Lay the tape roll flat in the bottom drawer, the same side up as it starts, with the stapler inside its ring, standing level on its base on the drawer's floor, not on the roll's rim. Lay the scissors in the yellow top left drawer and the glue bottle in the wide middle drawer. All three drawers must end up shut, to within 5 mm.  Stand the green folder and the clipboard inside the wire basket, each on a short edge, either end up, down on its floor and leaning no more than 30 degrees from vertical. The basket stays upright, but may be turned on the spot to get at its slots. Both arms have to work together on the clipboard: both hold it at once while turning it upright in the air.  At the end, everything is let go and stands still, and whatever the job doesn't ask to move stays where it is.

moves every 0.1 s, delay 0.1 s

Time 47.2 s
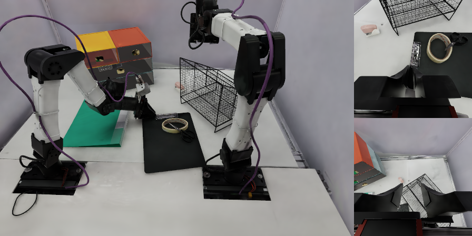C541 R526586473505540592600499495056 L478654438590533527527504404008

L526460480505517514520
L526473475504519517513
L520489471502519521521
L517496470502519522513
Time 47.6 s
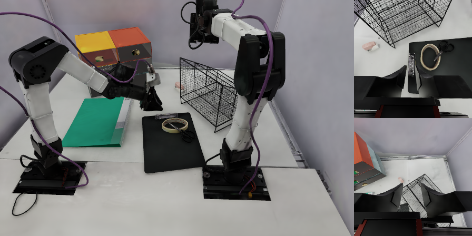C541 R526586473505540592600499495056 L488643435589543516513511401027

L516496470502519522519
L516497471502520522511
L514503470501519523516
L512505470501519523510
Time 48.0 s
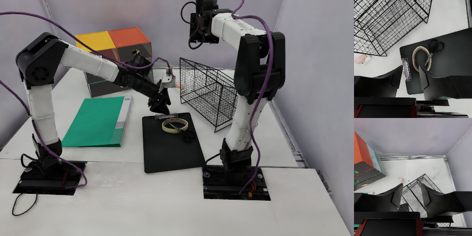C541 R526586473505540592600499495056 L496641427580560503493514401049

L511506469501518523513
L511506469501518523508
L510506469501518523511
L508506470501517522507
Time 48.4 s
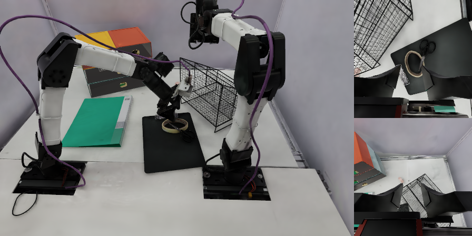C541 R526586473505540592600499495056 L503644419564576492473512404064

L501503478500513517500
L498502480500511515506
L498500483499510514506
L502497485499510512505
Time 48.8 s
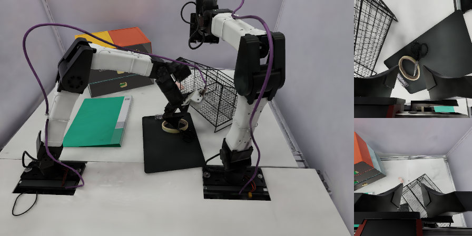C541 R526586473505540592600499495056 L506647413548587486460507409073

L503497484499509509500
L499497484498508508505
L497496486498507507505
L501494489499507506500
